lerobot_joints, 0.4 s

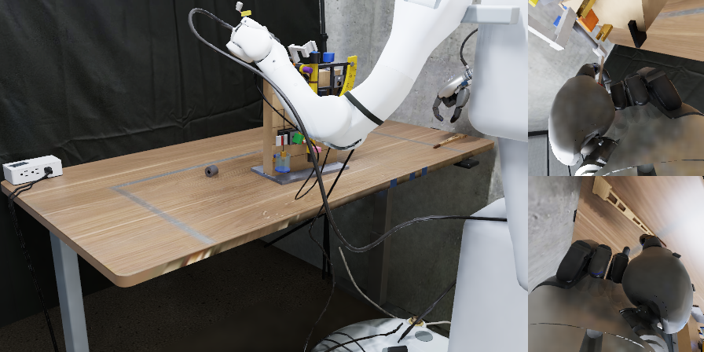R joints -81 -50 41 -81 -49 53 31, 383 -572 87, -1 -26 -97, -100 3 0, 29, tips -81 -144 223, -77 -180 224, -38 -138 130, -17 -140 127, 0 -149 119. L joints 43 26 1 -116 1 17 -39, 569 81 363, -5 -88 -47, 100 -2 -7, 5, tips -49 163 214, -51 177 216, -22 149 125, -2 151 121, 15 158 110. Camera -520 1135 496, 69 -64 -32, -68 -73 0
{"right_j1.pos": -80.8, "right_j2.pos": -49.9, "right_j3.pos": 41.0, "right_j4.pos": -80.9, "right_j5.pos": -48.6, "right_j6.pos": 52.9, "right_j7.pos": 31.4, "right_grip.pos": 30, "right_thumb_x.pos": -80.8, "right_thumb_y.pos": -143.7, "right_thumb_z.pos": 223.2, "right_index_x.pos": -77.4, "right_index_y.pos": -179.8, "right_index_z.pos": 223.8, "right_middle_x.pos": -38.4, "right_middle_y.pos": -137.5, "right_middle_z.pos": 129.9, "right_ring_x.pos": -16.9, "right_ring_y.pos": -139.7, "right_ring_z.pos": 127.3, "right_little_x.pos": 0.0, "right_little_y.pos": -149.0, "right_little_z.pos": 118.5, "left_j1.pos": 43.4, "left_j2.pos": 26.2, "left_j3.pos": 1.0, "left_j4.pos": -115.6, "left_j5.pos": 1.1, "left_j6.pos": 16.5, "left_j7.pos": -38.5, "left_grip.pos": 5, "left_thumb_x.pos": -49.3, "left_thumb_y.pos": 162.7, "left_thumb_z.pos": 214.0, "left_index_x.pos": -51.3, "left_index_y.pos": 177.3, "left_index_z.pos": 216.3, "left_middle_x.pos": -22.2, "left_middle_y.pos": 148.7, "left_middle_z.pos": 125.2, "left_ring_x.pos": -1.8, "left_ring_y.pos": 150.8, "left_ring_z.pos": 121.5, "left_little_x.pos": 14.9, "left_little_y.pos": 158.3, "left_little_z.pos": 110.5}

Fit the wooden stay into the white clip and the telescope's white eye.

{"right_j1.pos": -80.8, "right_j2.pos": -49.9, "right_j3.pos": 41.0, "right_j4.pos": -80.9, "right_j5.pos": -48.6, "right_j6.pos": 52.9, "right_j7.pos": 31.4, "right_grip.pos": 33, "right_thumb_x.pos": -80.8, "right_thumb_y.pos": -143.7, "right_thumb_z.pos": 223.2, "right_index_x.pos": -77.3, "right_index_y.pos": -179.5, "right_index_z.pos": 223.8, "right_middle_x.pos": -38.4, "right_middle_y.pos": -137.5, "right_middle_z.pos": 129.8, "right_ring_x.pos": -16.9, "right_ring_y.pos": -139.7, "right_ring_z.pos": 127.3, "right_little_x.pos": 0.0, "right_little_y.pos": -149.0, "right_little_z.pos": 118.5, "left_j1.pos": 43.9, "left_j2.pos": 26.3, "left_j3.pos": 1.1, "left_j4.pos": -115.8, "left_j5.pos": 1.5, "left_j6.pos": 16.8, "left_j7.pos": -38.3, "left_grip.pos": 0, "left_thumb_x.pos": -49.4, "left_thumb_y.pos": 162.6, "left_thumb_z.pos": 214.1, "left_index_x.pos": -51.3, "left_index_y.pos": 177.3, "left_index_z.pos": 216.3, "left_middle_x.pos": -22.2, "left_middle_y.pos": 148.7, "left_middle_z.pos": 125.1, "left_ring_x.pos": -1.8, "left_ring_y.pos": 150.9, "left_ring_z.pos": 121.5, "left_little_x.pos": 14.9, "left_little_y.pos": 158.4, "left_little_z.pos": 110.4}
